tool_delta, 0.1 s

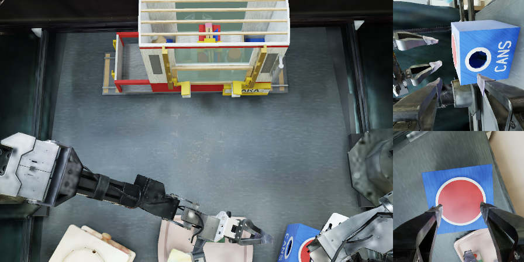R 266 820 -46, 28 95 -14, -42 -1 -91, 48. L 149 854 -9, 93 13 -33, -12 99 4, 48. Camera 976, 0 96 26, 100 0 0

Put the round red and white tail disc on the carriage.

R508505499502505494501 L500500500500500500499
